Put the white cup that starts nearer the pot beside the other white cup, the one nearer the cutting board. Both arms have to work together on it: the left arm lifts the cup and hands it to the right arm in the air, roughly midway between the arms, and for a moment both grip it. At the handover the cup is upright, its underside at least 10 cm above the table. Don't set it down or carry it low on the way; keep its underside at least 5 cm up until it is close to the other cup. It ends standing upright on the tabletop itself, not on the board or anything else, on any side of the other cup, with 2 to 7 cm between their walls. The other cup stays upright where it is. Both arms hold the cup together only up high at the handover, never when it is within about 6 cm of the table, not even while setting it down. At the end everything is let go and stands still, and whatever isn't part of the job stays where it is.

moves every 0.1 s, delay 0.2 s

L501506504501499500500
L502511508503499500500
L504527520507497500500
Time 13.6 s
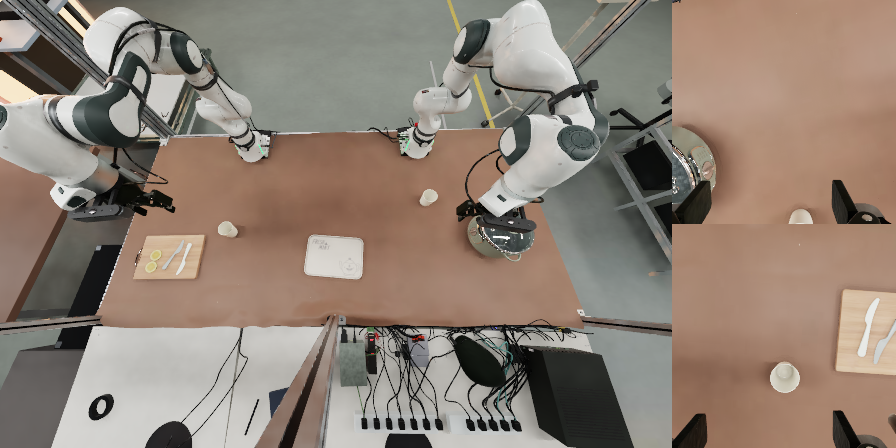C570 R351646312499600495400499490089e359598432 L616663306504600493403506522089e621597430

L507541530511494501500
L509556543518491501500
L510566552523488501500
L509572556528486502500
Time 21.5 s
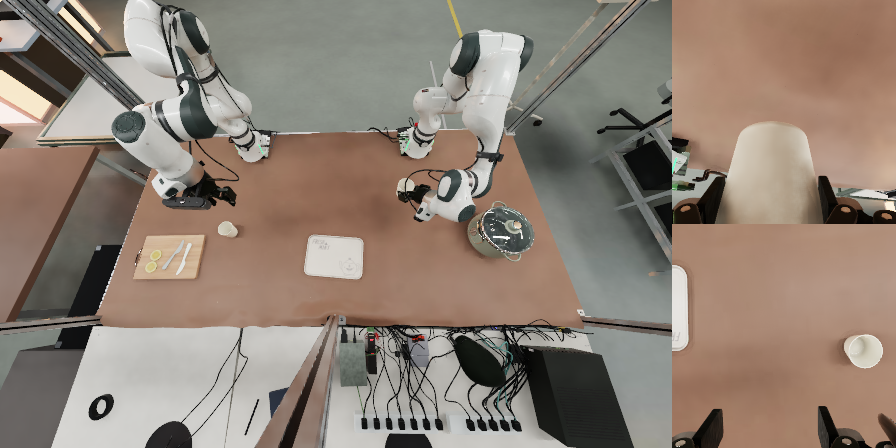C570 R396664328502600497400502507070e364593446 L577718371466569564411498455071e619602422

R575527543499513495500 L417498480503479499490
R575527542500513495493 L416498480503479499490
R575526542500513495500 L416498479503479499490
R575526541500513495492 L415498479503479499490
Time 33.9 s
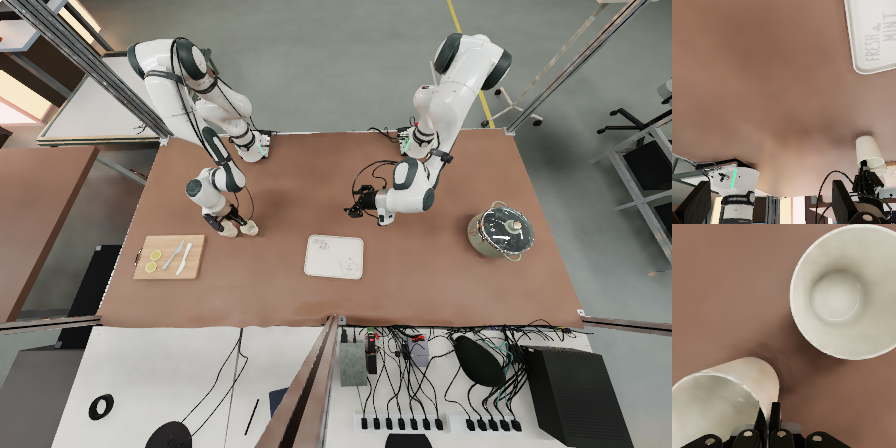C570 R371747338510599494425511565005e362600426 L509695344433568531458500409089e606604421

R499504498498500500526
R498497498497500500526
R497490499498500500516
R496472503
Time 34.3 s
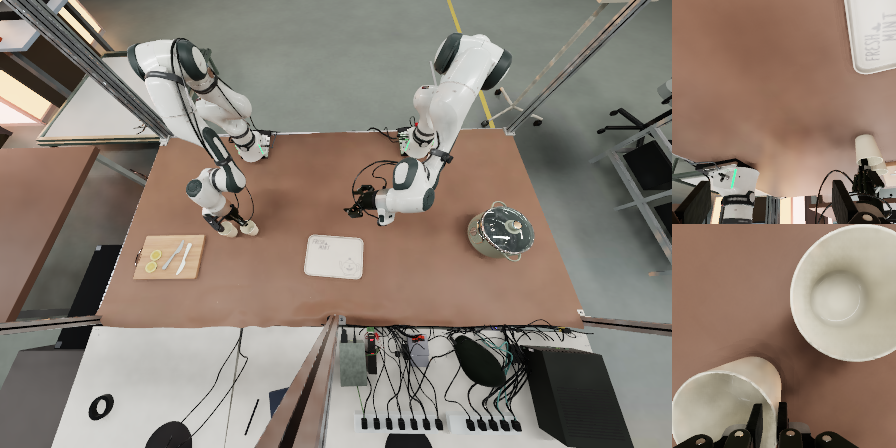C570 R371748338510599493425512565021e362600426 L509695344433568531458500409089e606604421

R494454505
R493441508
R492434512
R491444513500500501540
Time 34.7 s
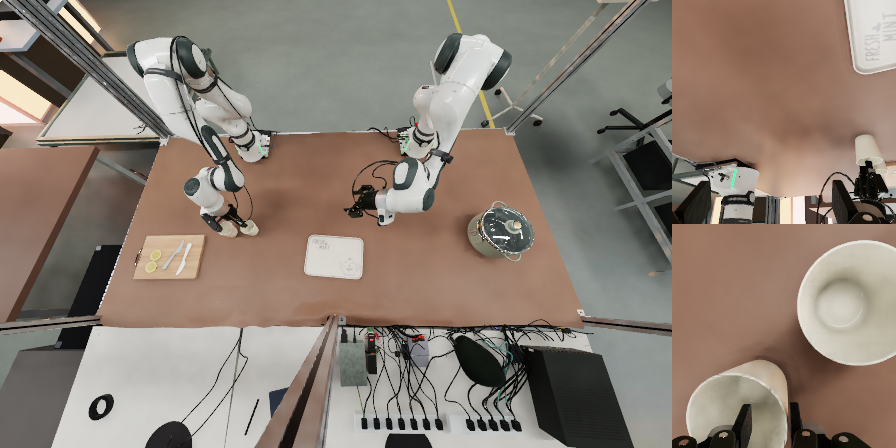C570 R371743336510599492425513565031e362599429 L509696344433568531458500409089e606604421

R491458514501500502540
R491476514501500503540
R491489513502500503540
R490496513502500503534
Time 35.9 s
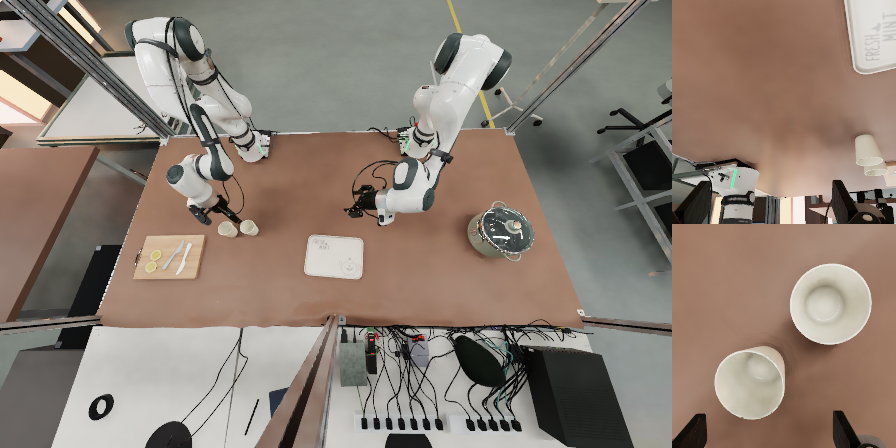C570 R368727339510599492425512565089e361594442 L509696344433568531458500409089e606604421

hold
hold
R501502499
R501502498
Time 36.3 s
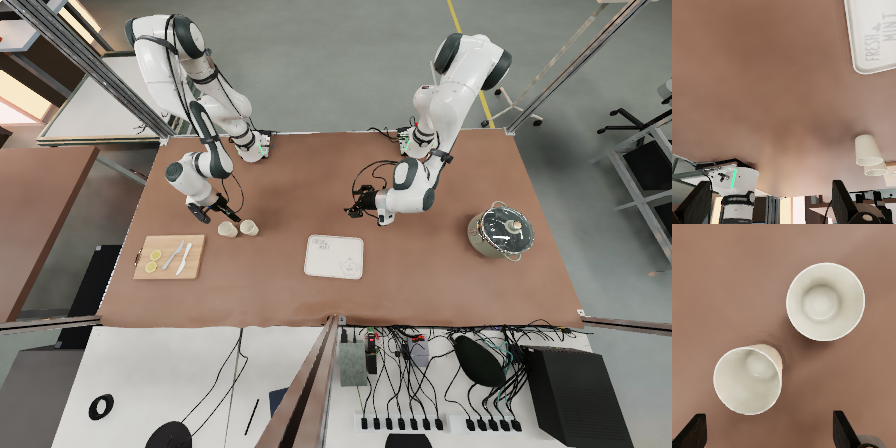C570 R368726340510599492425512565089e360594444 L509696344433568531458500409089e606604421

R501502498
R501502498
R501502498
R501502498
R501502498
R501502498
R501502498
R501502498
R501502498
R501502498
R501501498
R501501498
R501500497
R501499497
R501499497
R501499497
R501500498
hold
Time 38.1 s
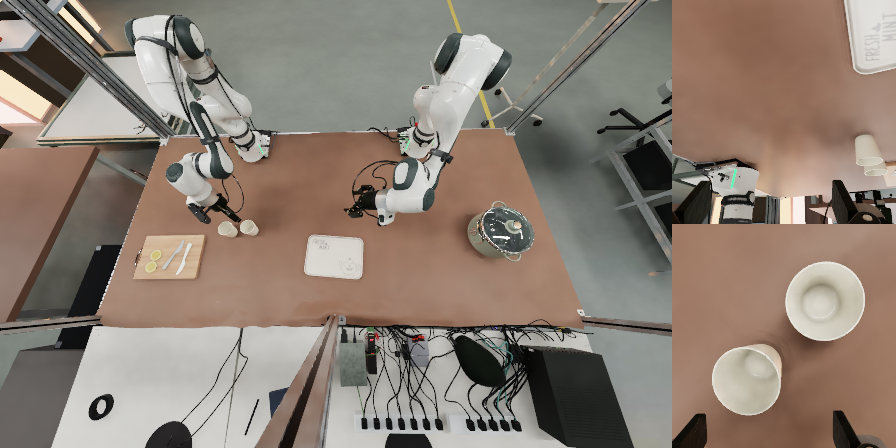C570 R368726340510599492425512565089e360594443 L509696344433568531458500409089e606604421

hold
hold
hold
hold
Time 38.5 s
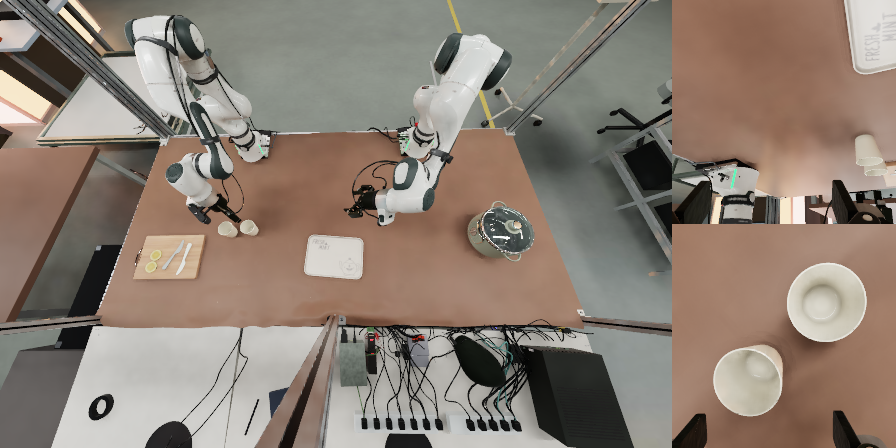C570 R368726340510599492425512565089e360594443 L509696344433568531458500409089e606604421

hold
hold
hold
hold
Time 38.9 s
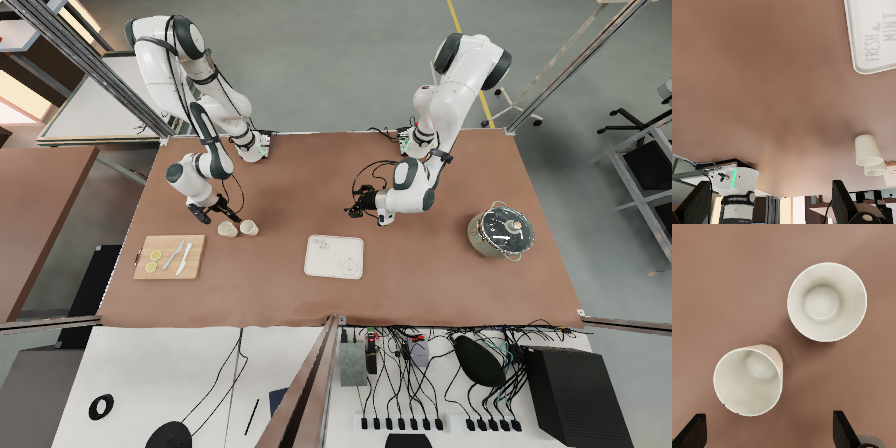C570 R368726340510599492425512565089e360594443 L509695344433568531458500409089e606604421

hold
hold
hold
hold
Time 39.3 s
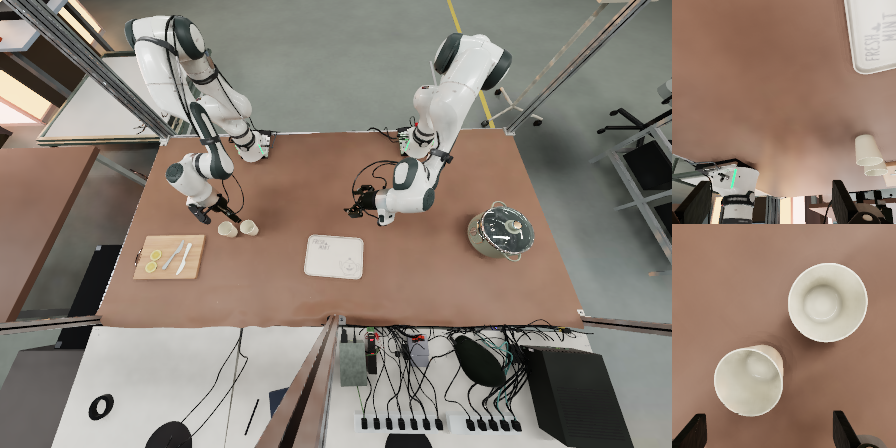C570 R368726340510599492425512565089e360594443 L509695344433568531458500409089e606604421

done
